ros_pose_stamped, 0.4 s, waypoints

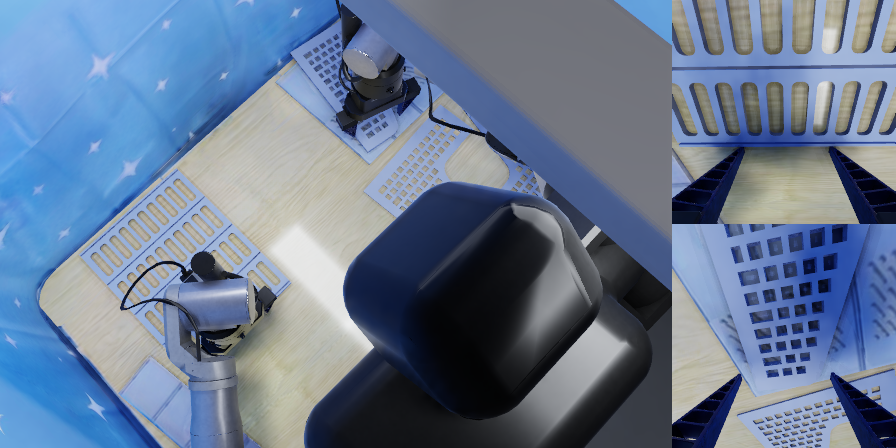R 406 -328 36, 0 1 -100, -29 -96 -1, 103. L 288 141 14, 0 0 -100, 2 -100 0, 102. Camera 89 97 1156, 19 -19 -96, -70 -71 0
right_pose: {position: {x: 0.4062, y: -0.3276, z: 0.0361}, orientation: {x: -0.989, y: 0.148, z: 0.000, w: 0.003}}
right_gripper: {position: 0.1028}
left_pose: {position: {x: 0.2881, y: 0.1409, z: 0.0135}, orientation: {x: 1.000, y: 0.008, z: -0.002, w: 0.001}}
left_gripper: {position: 0.1024}

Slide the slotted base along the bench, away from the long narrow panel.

right_pose: {position: {x: 0.4066, y: -0.3276, z: 0.0359}, orientation: {x: -0.989, y: 0.149, z: -0.001, w: 0.003}}
right_gripper: {position: 0.1034}
left_pose: {position: {x: 0.3045, y: 0.1427, z: 0.0141}, orientation: {x: 1.000, y: 0.005, z: 0.000, w: -0.001}}
left_gripper: {position: 0.1034}
